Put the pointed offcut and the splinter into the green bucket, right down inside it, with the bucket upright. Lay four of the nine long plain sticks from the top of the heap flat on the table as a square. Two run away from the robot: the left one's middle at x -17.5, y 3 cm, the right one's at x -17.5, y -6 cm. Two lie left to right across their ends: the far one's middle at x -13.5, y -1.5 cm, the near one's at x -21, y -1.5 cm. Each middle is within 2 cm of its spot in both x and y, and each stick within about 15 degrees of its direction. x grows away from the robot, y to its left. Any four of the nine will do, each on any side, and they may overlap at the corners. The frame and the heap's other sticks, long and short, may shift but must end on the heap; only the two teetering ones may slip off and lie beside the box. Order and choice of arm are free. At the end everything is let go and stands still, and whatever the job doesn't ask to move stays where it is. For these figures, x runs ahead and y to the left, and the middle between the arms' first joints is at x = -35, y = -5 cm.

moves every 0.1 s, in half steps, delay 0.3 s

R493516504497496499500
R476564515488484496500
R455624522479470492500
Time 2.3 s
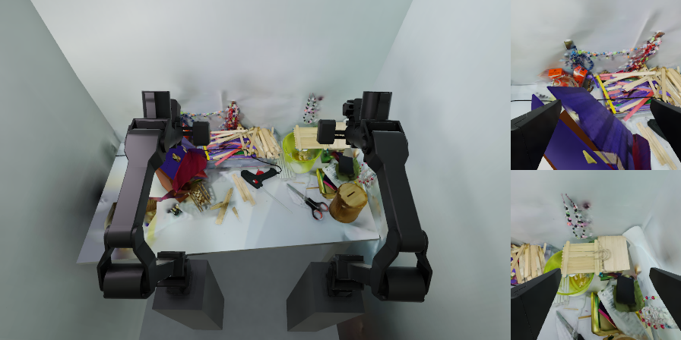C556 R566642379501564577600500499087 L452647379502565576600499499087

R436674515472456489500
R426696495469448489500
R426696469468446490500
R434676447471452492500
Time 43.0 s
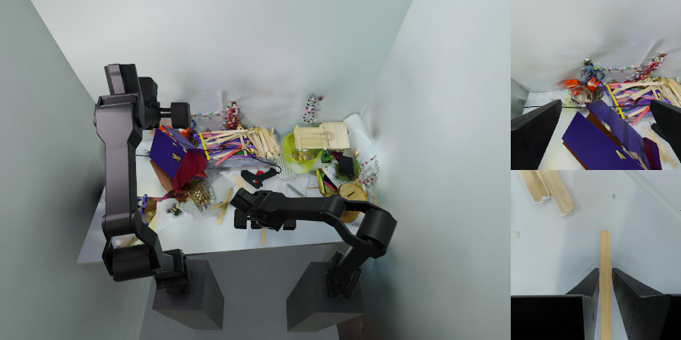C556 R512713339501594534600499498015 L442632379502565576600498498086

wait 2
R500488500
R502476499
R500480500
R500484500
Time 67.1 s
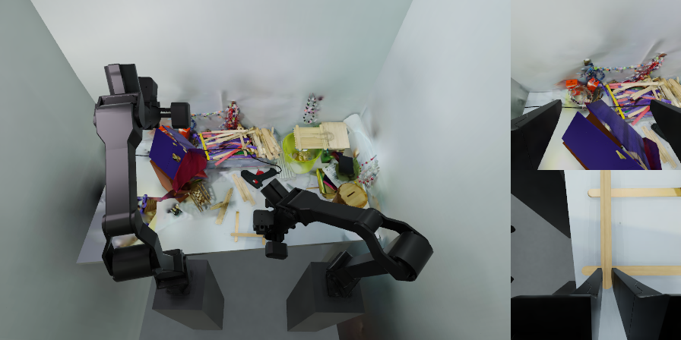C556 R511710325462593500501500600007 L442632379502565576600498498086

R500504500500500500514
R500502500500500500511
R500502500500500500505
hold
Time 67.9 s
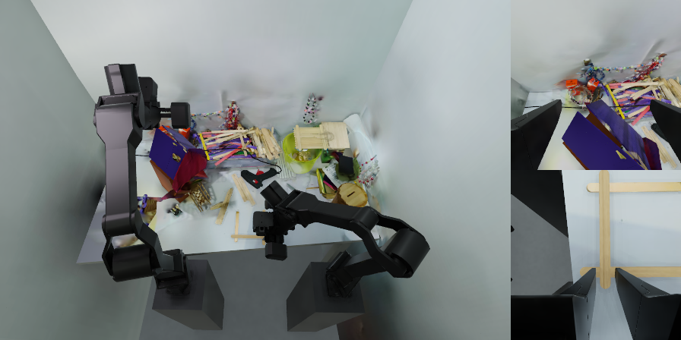C556 R511712325462593500501500600017 L442632379502565576600498498086

hold
R500488500
R502476499
R500480500
R500484500
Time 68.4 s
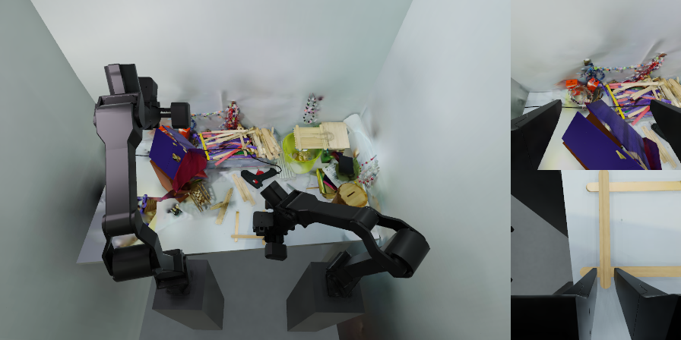C556 R511712325462593501502500600016 L442632379502565576600498498086

R500480500
R500484500
R500494500
hold
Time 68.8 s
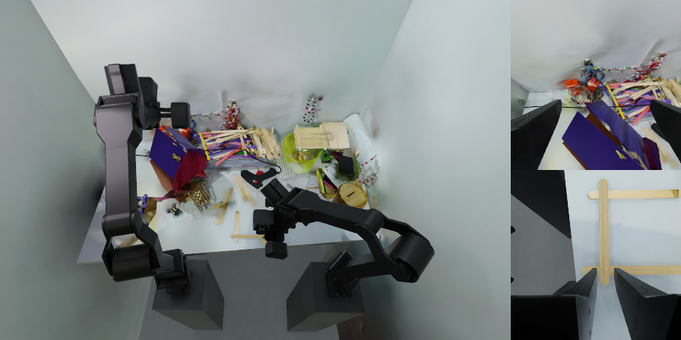C556 R511708325462593501502500600016 L442632379502565576600498498086

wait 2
R500498507500502500500
R494490525499512498500
R489478547498524497500
R486468568498538497500
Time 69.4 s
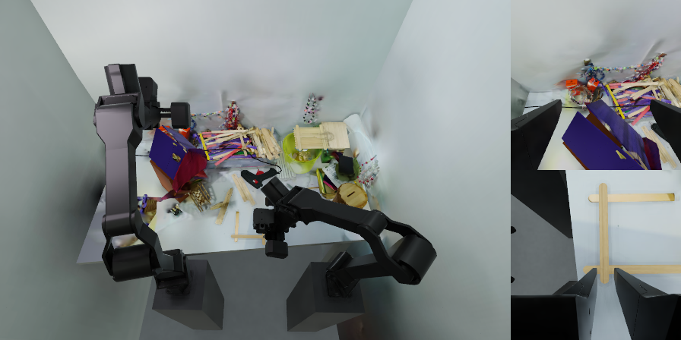C556 R511706325462593501502500600016 L442632379502565576600498498086

R486462587497548495500
R490458604497556495500
R494456615497562495500
R500456623498566497500
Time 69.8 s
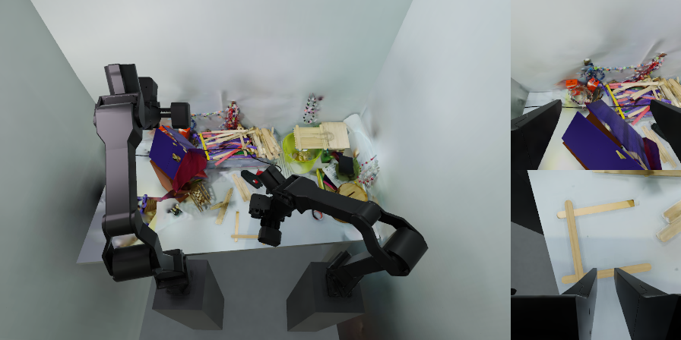C556 R509702336465593507521501598016 L442632379502565576600498498086

R507458623498568497500
R516460622499566498500
R522462616502564499500
R526468604503560501500
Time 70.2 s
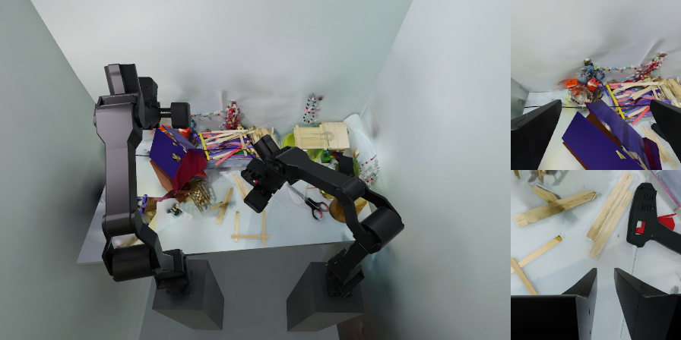C556 R508693359473595519560501580016 L442632379502565576600498498086

R527474592503554501500
R526482576501544502500
R523486554501534502500
R515494531501520502500
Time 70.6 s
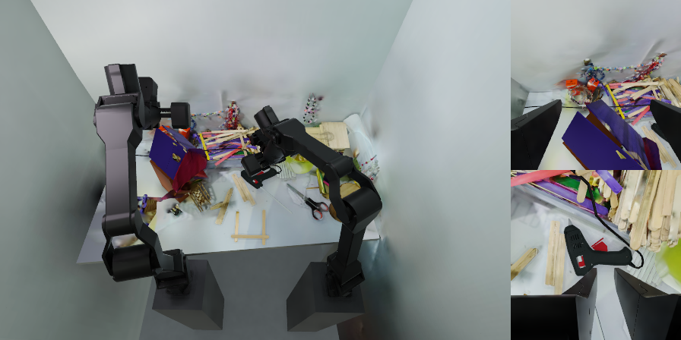C556 R513686382485595529588500547016 L442632379502565576600498498086

R505498511500508500500
hold
hold
hold
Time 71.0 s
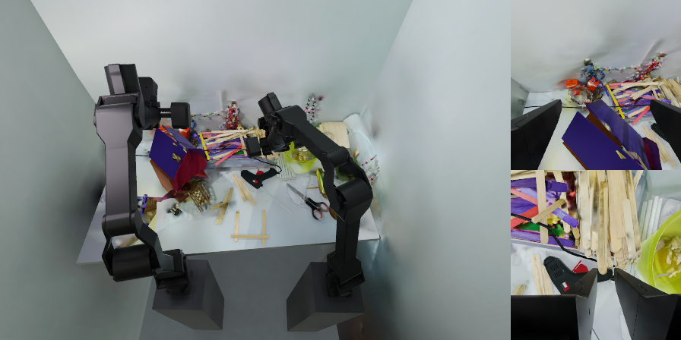C556 R517684391490594532596500528016 L442632379502565576600498498086

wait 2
R494508509
R489514516
R487518520
R487516520500502500500
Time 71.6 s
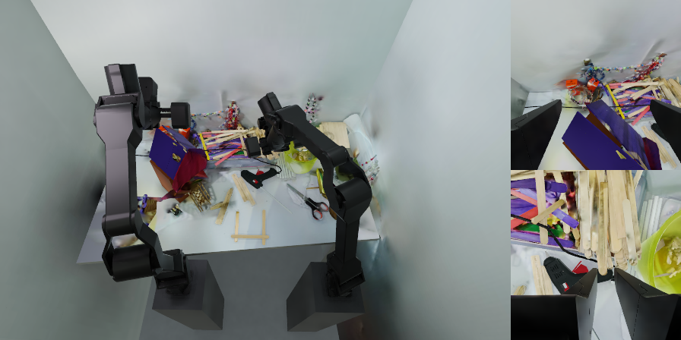C556 R517684391491594532596500528016 L442632379502565576600498498086

R487516520
R485518521
R485516521
R487516517
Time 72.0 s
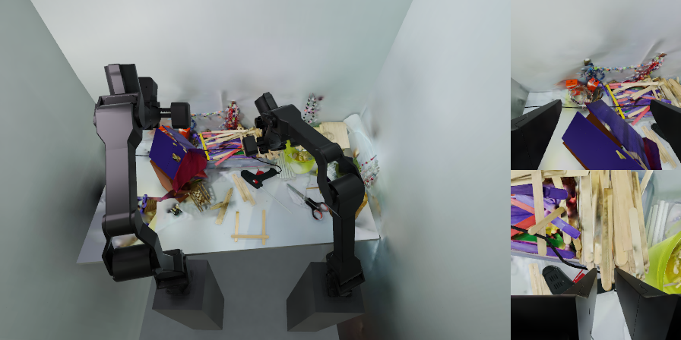C556 R514688395491594532596500528017 L442632379502565576600498498086

R494514509502502499500
R498514501
R502510489
R504504481
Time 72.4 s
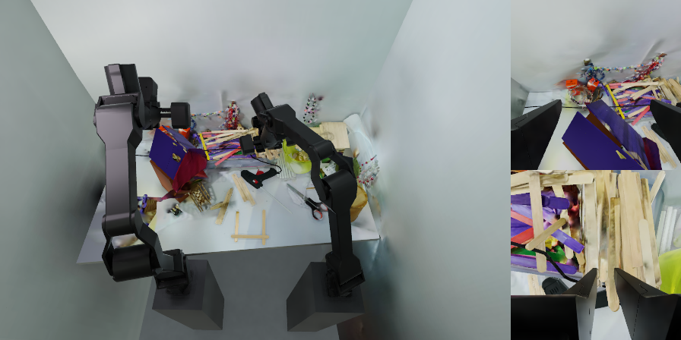C556 R512691399491594532596500527017 L442632379502565576600498498086

R507502477
R506502480
R506502487
R505498490
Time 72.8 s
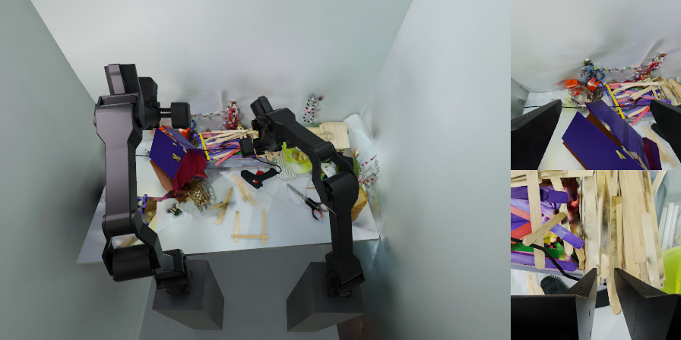C556 R512692397492594533596499527017 L442632379502565576600498498086

R507494489
R509496487
R507494489
R505494490
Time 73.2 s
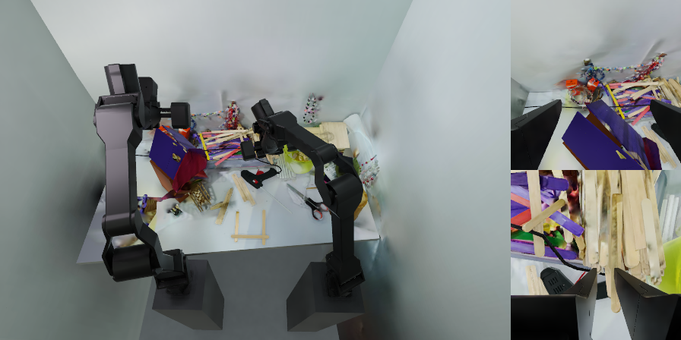C556 R513692394492594532596499527017 L442632379502565576600498498086

R506494491
R506494491
R502496496
R503500493
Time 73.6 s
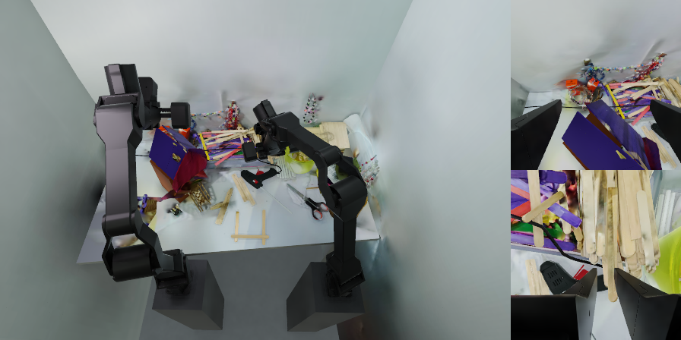C556 R515691392492594532596499527017 L442632379502565576600498498086

R505500492
R505500492
R505498492
R505498492
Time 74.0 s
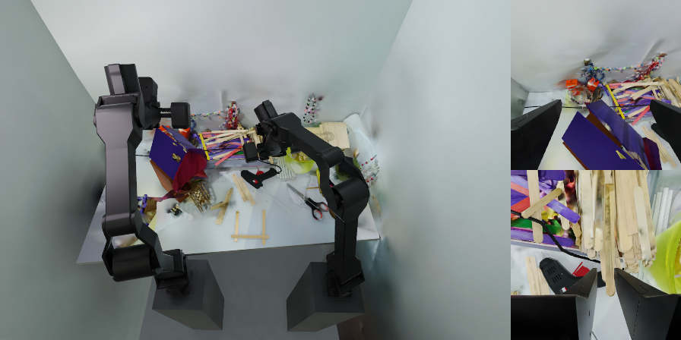C556 R516691390492594532596499526017 L442632379502565576600498498086

R506500491
R505500492
R505500492
R503498493
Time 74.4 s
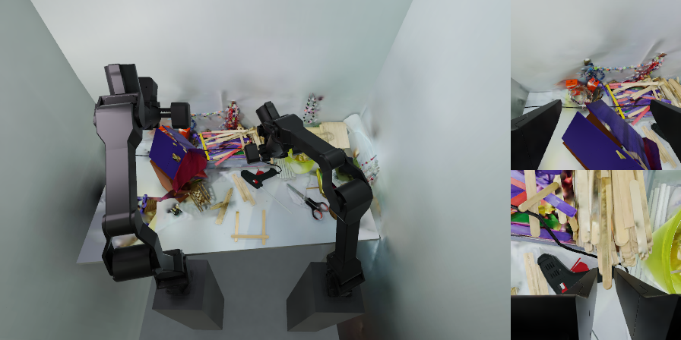C556 R517690389492594532597499526017 L442632379502565576600498498086

R502500496
hold
hold
hold
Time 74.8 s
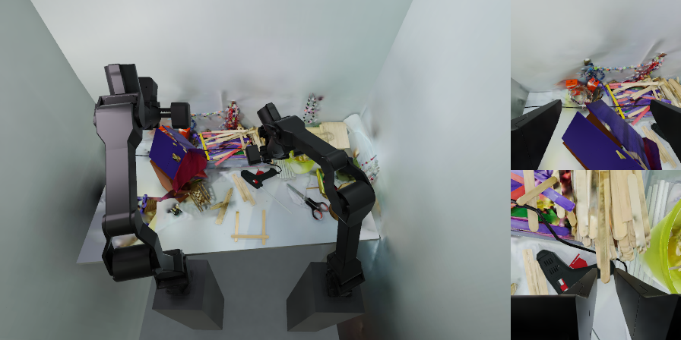C556 R518690388492594532597499526017 L442632379502565576600498498086

hold
R499506498
R500512500
R500516500
R498516501498498501500
R500510500498498501495
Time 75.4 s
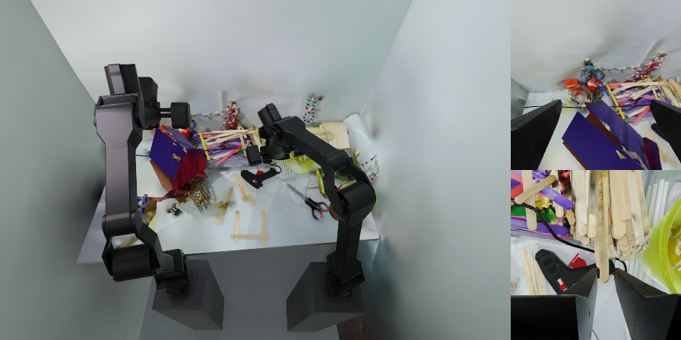C556 R518691388492594533597499526017 L442632379502565576600498498086

R500504500500498500495
R501500502502500499495
R500500500500500500495
R502500499500500500495
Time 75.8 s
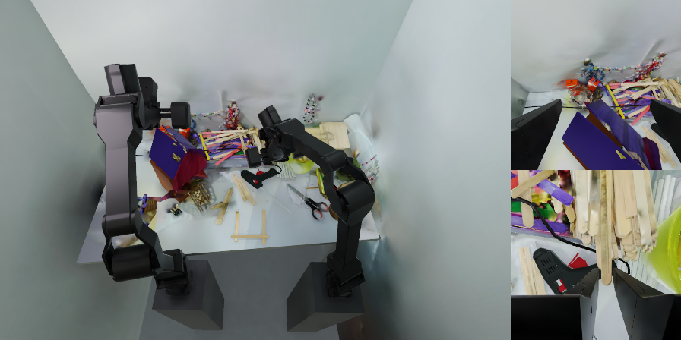C556 R518693387491594532596500527012 L442632379502565576600498498086

R500498500500500500495
R500500500500500500495
R501500502500500500495
R501488497506500501506
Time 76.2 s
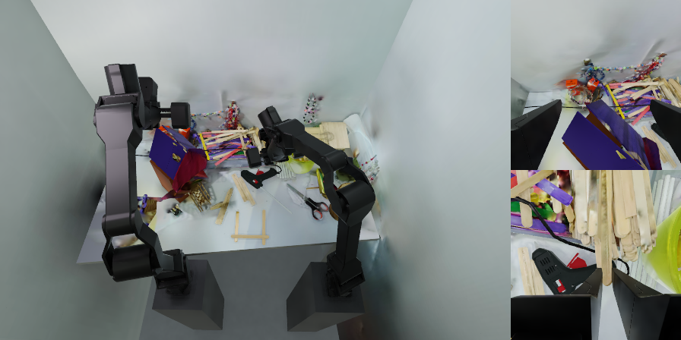C556 R518693388491594532596500527007 L442632379502565576600498498086

R502476492509500504500
R502476492509500504500
R502482492518500505500
R502486492529502508500
R504486491534500509500
R504484491534500509500
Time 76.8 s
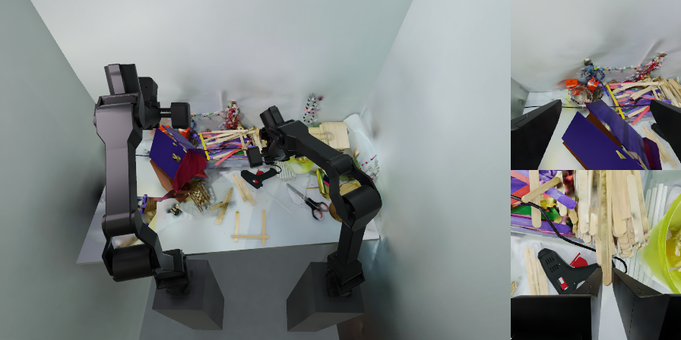C556 R518689386489592538596500528007 L442632379502565576600498498086

R504484491532500510500
R504486491532500510500
R503492493518500505500
R501498497506500501500
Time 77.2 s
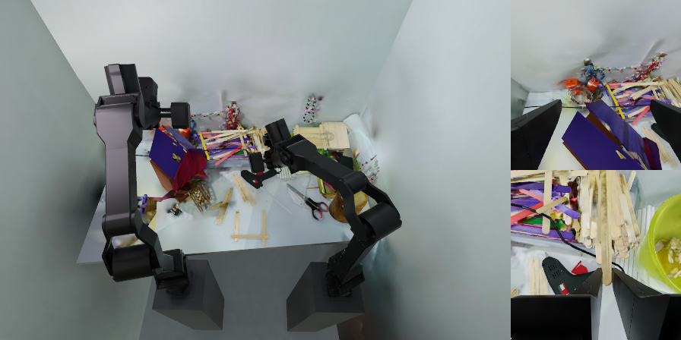C556 R519686384484580558596500527007 L442632379502565576600498498086

hold
hold
hold
hold
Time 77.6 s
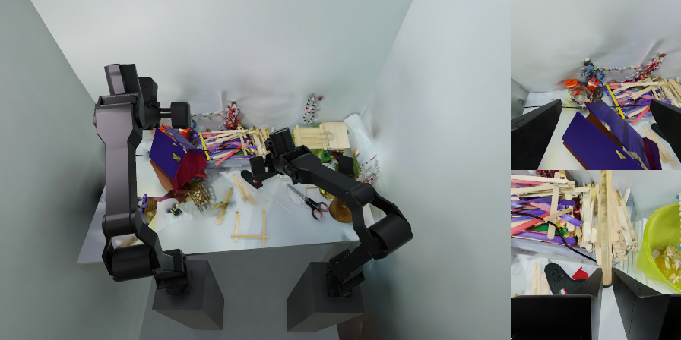C556 R519685383481573566596500527007 L442632379502565576600498498086

R500504496499496498500
R494514483497486495500
R489528464493470488500
R485540446488456484500
R481546432485446484500
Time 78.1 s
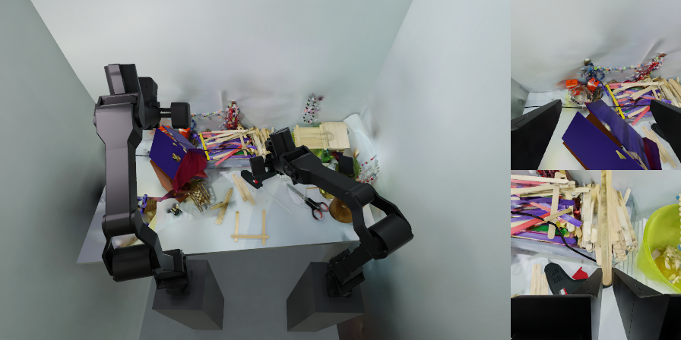C556 R519685383481573566596500529007 L442632379502565576600498498086

R481548422486438485500
R482546415487434487500
R484542411489434490500
R487538411490436495500
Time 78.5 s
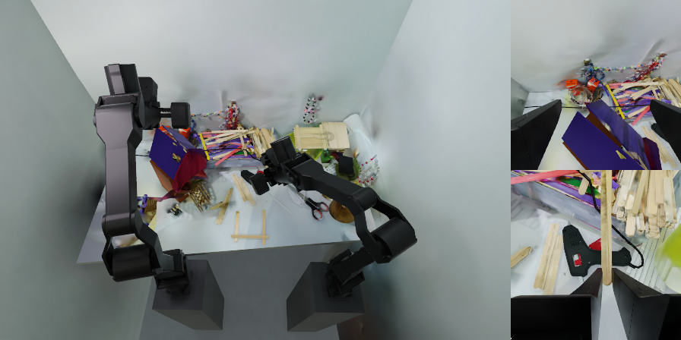C556 R516693372469580551582495557007 L442632379502565576600498498086

R488530418493442500500
R492524427494452502500
R495516444497464502500
R498510466497478502500
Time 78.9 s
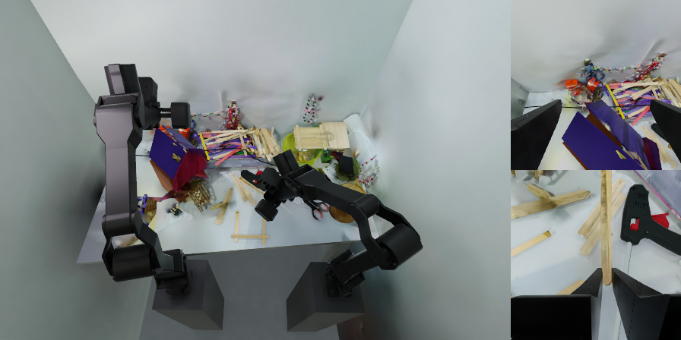C556 R512701354456585527548497588007 L442632379502565576600498498086

R499504487498490501500
hold
hold
hold
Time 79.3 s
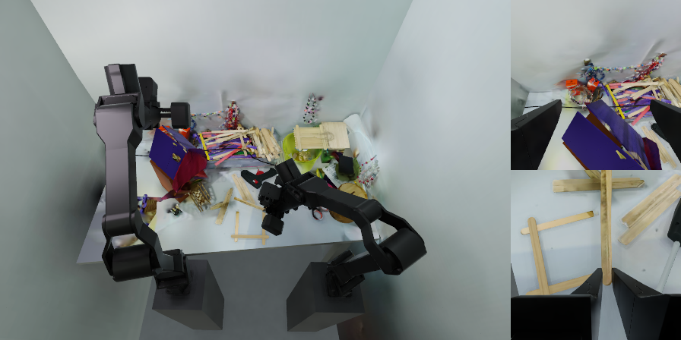C556 R511703345450585515528500596007 L442632379502565576600498498086

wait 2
R500510500498488489500
R502522499496474479500
R502528496496466474500
R501528497498468475500
R502516499499482484500
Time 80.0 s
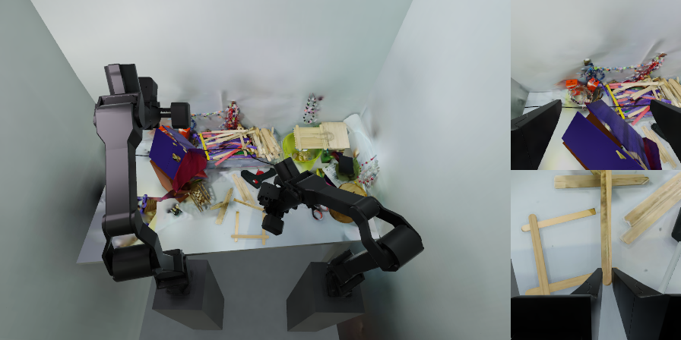C556 R511705344453587511523500597007 L442632379502565576600498498086

R501514502500490493500
R500518500500494496500
R500520500500494496500
R502510499501496497514
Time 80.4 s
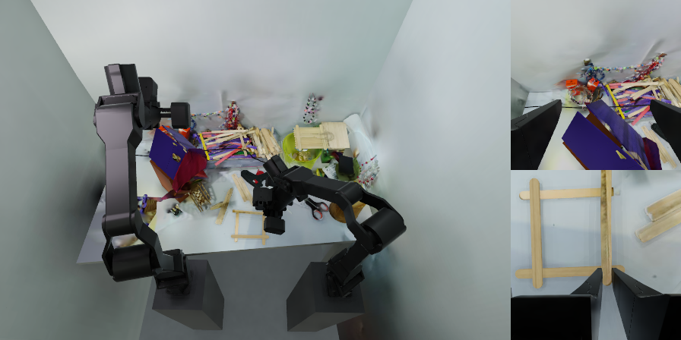C556 R511709344464593502505500600007 L442632379502565576600498498086

R502502499501498497511
R502502499499500498506
hold
hold
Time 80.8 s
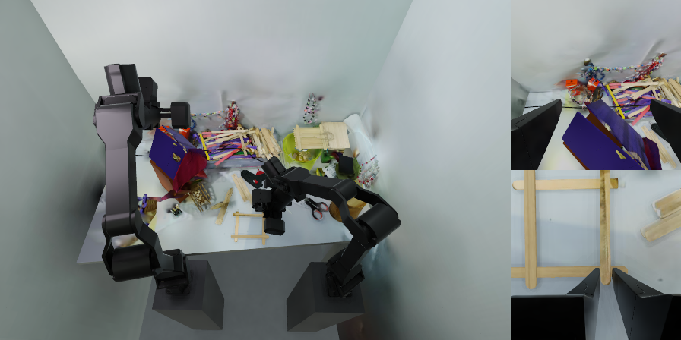C556 R511712344466594501502500600017 L442632379502565576600498498086

hold
hold
hold
hold
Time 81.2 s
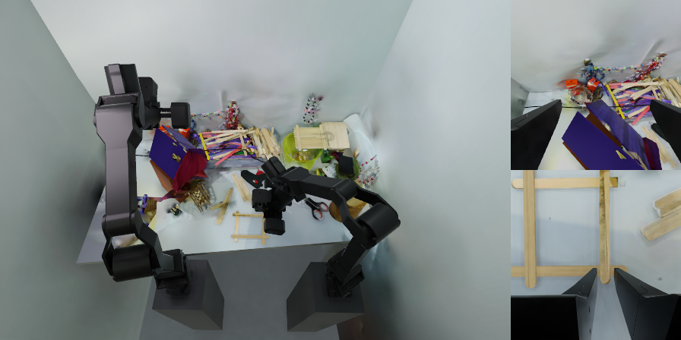C556 R512712344467594501502500600017 L442632379502565576600498498086

R499488498500498500513
R500476500500500500513
R500468500501500502505
R500476500
R500476500500500500522
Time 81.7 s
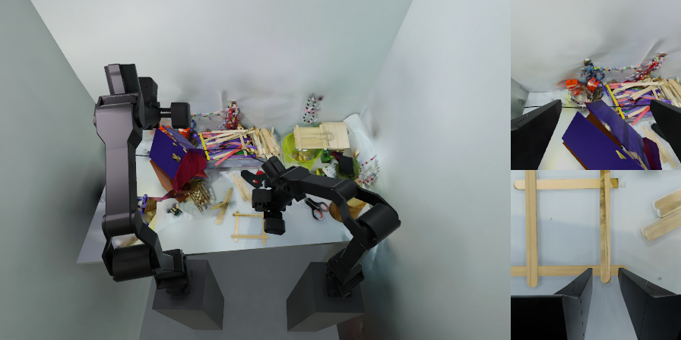C556 R512711344467594500502500600028 L442632379502565576600498498086

R500472500500500500521
R498476501502500499509
R498488501
R500498500
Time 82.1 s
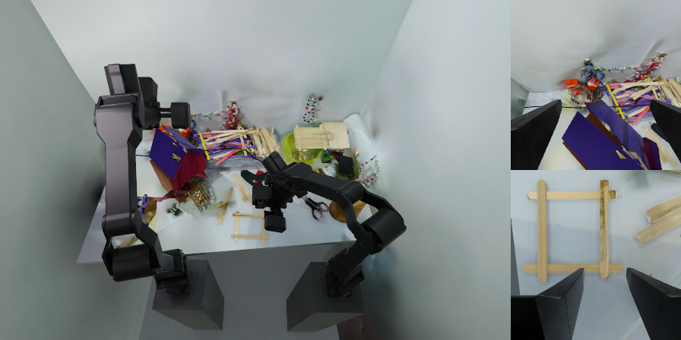C556 R512705344466594500501500600047 L442632379502565576600498498086

hold
hold
hold
hold
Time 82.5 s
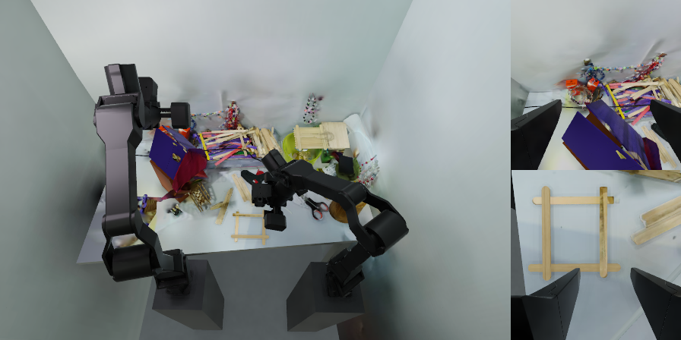C556 R511703344467594501501500600049 L442632379502565576600498498086

R513490506498506501500
R541464517500520504500
R577436525501536509500
R603422520501548509500
R607420508502550511500
R591432494503544508500
R558458491502528506500
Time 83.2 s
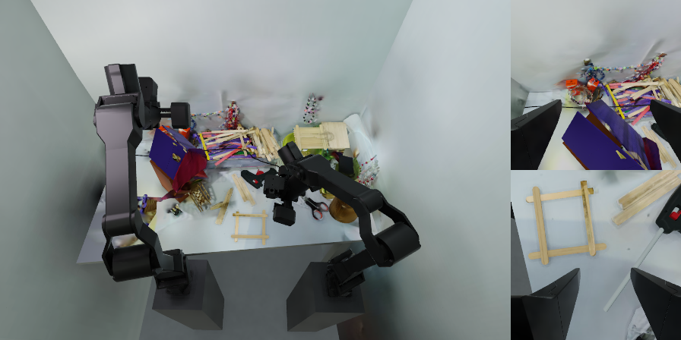C556 R522695347464593507519499598049 L442632379502565576600498498086

R525484494501512502500
R504494500
hold
hold
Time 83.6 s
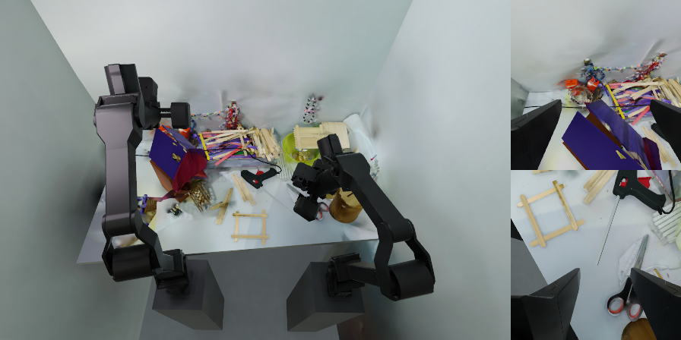C556 R538684347463591518543500590049 L442632379502565576600498498086

hold
hold
hold
hold
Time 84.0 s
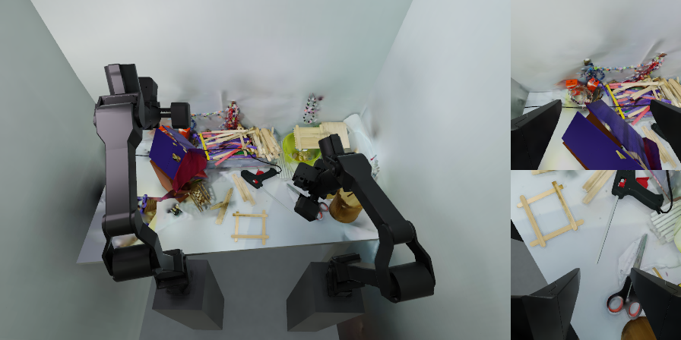C556 R538683347463591518543500590049 L442632379502565576600498498086

hold
hold
hold
hold
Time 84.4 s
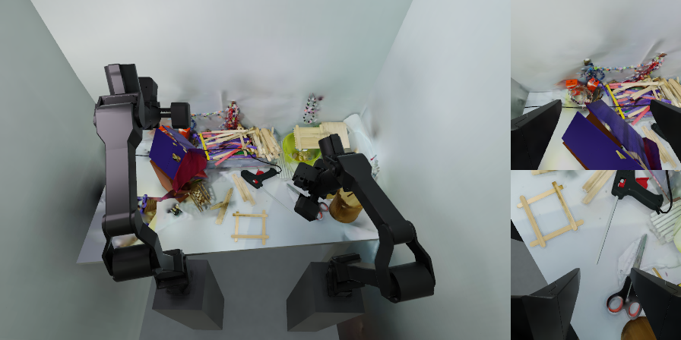C556 R538683347463591518543500590049 L442632379502565576600498498086

hold
hold
hold
hold
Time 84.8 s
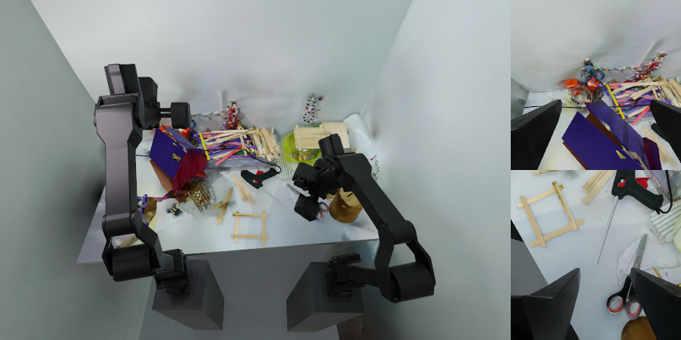C556 R538683347463591518543500590049 L442632379502565576600498498086

hold
hold
hold
hold
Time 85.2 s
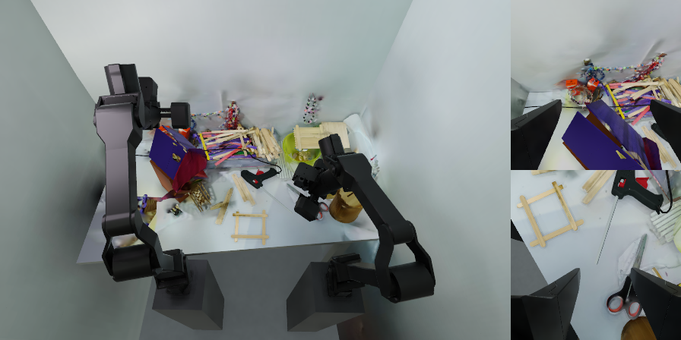C556 R538683347463591518543500590049 L442632379502565576600498498086

done
